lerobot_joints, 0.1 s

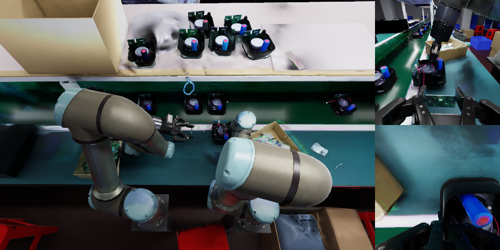R joints 75 -92 150 -167 -86 -12, 404 -181 56, 34 -1 -94, 2 100 0, 4. L joints 76 -68 144 -195 -150 -118, 364 40 122, 2 -90 -43, -100 0 -4, 56. Camera -126 37 1038, 50 2 -86, 2 -100 -2
{"right_j1.pos": 74.7, "right_j2.pos": -92.3, "right_j3.pos": 149.5, "right_j4.pos": -167.5, "right_j5.pos": -85.9, "right_j6.pos": -12.4, "right_grip.pos": 5, "left_j1.pos": 76.2, "left_j2.pos": -67.9, "left_j3.pos": 144.4, "left_j4.pos": -195.4, "left_j5.pos": -150.5, "left_j6.pos": -118.3, "left_grip.pos": 64}

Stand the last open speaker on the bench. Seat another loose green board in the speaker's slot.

{"right_j1.pos": 76.9, "right_j2.pos": -93.0, "right_j3.pos": 150.7, "right_j4.pos": -168.0, "right_j5.pos": -86.6, "right_j6.pos": -10.6, "right_grip.pos": 0, "left_j1.pos": 74.6, "left_j2.pos": -63.6, "left_j3.pos": 143.6, "left_j4.pos": -202.3, "left_j5.pos": -151.6, "left_j6.pos": -123.8, "left_grip.pos": 62}
